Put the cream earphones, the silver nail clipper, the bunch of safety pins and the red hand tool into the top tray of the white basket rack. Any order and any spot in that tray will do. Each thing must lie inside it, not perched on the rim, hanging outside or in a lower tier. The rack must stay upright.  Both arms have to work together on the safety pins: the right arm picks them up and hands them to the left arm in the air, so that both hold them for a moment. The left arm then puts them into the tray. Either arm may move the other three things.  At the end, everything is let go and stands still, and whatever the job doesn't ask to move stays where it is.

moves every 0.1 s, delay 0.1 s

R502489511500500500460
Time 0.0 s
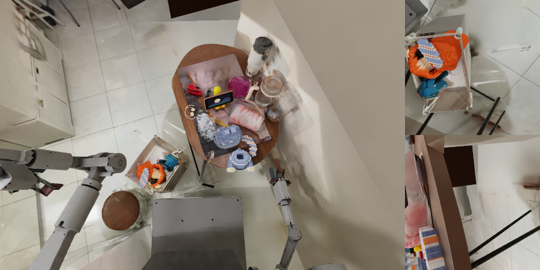C574 R590747286495536593501593464078e560722131 L374674261500600499423500563079e411670273

R504477523500500500460 L503500501
R505466534501501500471e512527540 L503500501
R505461540501501500491e519531549
R499461544500499498500
R495464547
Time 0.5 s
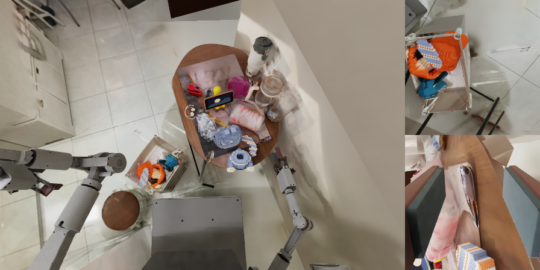C574 R591734300495539592502592461037e563733149 L374674261500600499423500563079e410670273

R495474534500500500500e512516550
R496485519498500500500e520511529
R497491513498500498500
R496490514499500499500
R496492513498500500500e513505525
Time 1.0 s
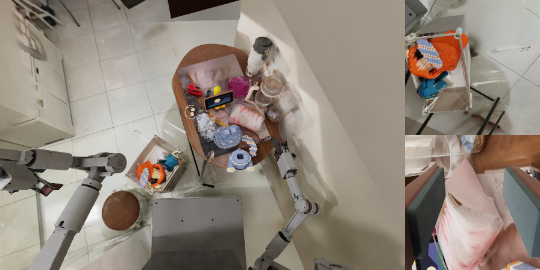C574 R589725313496542591503591458037e567740172 L374674262500600499423500563079e411670273

R496492513498500499500e517506523
R497492511498499498500
R497493509
R497494509494500499500
R496495508489500497500e511500550
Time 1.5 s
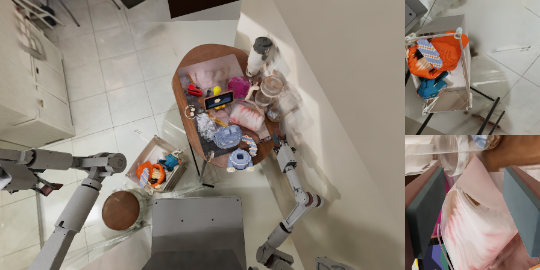C574 R587723318496548587505588452037e571742184 L374674262500600499423500563079e411670273

R497489510492499497500e515498549
R499493507496499498500
R498495504492499498500
R498499502484499496500
R499494504484499495500
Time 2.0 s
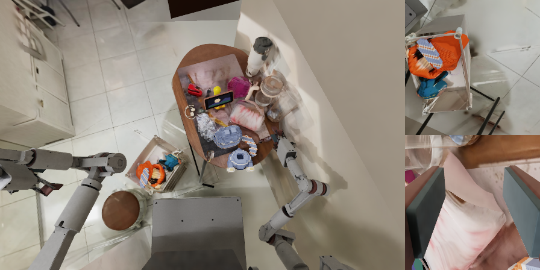C574 R586723319498566575510575435037e575739207 L374674262500600499423500563079e411670273

R498495501485498495500
R499496499485498495500
R499497499485499496500e513480543
R499496501491499498500e510487527
R500497501493499497500
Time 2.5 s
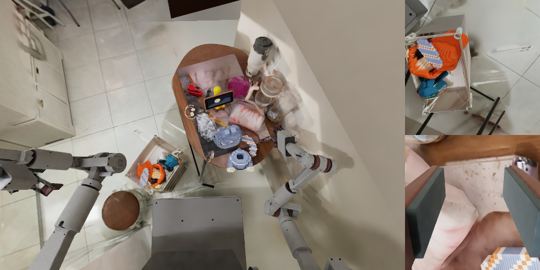C574 R585723318502585553517551416037e580730234 L374674262500600499423500563079e411670273

R499500498489499497500
R499499499489499497500
R500499499490499497500
R499499498489499497500
R499499499489499497500
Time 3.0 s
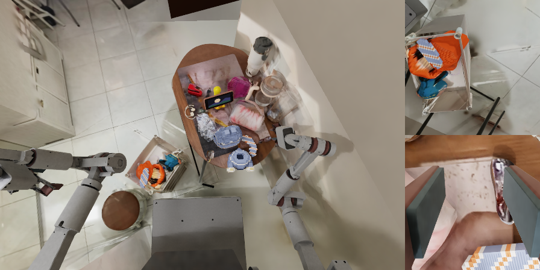C574 R586724316507594534521532407037e583723245 L374674262500600499423500563079e411670273

R499499499489498497500
R499499498488499496500
R499499498489499497500
R499499498490498497500
R499500498489499497500
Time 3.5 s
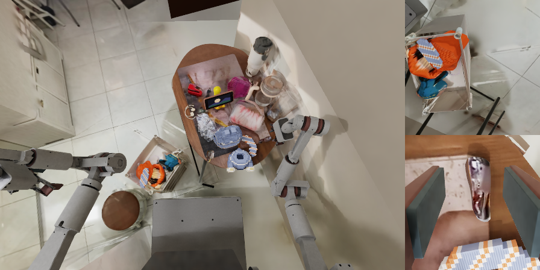C574 R586725314513598512524508403037e584715254 L374674262500600499423500563079e411670273

R499499500493500498500
R499498502
R499499501
hold
R498499501
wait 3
R500515502500497503500e502507493
R498544505498493507500e506520481
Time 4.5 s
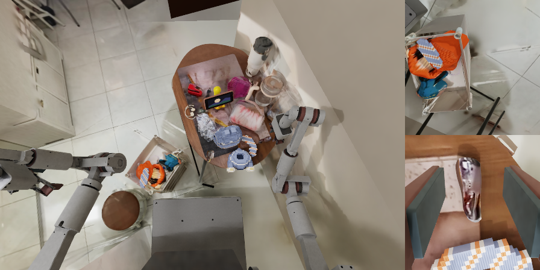C574 R585726314515599504525500403037e584713256 L374674262500600499423500563079e411670273

R497549502497493508500e507521479
R499525498498497504500e503510489
R501505498
hold
hold
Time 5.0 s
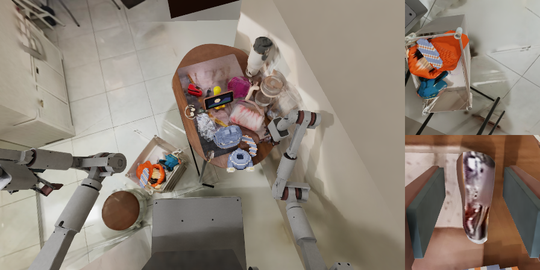C574 R584740314506600502532500405037e586719250 L374674262500600499423500563079e411670273

hold
R500501500
R500503500
R499504500
R500504500
R500503500
R500504499
R500504499
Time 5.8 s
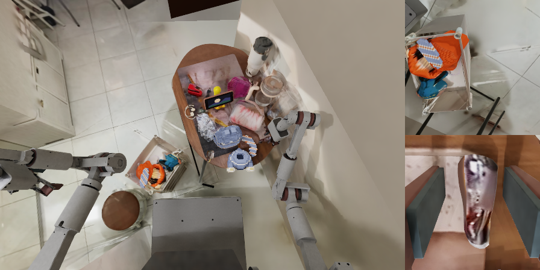C574 R585741315507600503532500405037e586719250 L374674262500600499423500563079e411670273

R500503500
R500500500
R500500500
R500500500
hold
R500499499
R500498499
hold
R500499500500500500463
R500499500500500500463
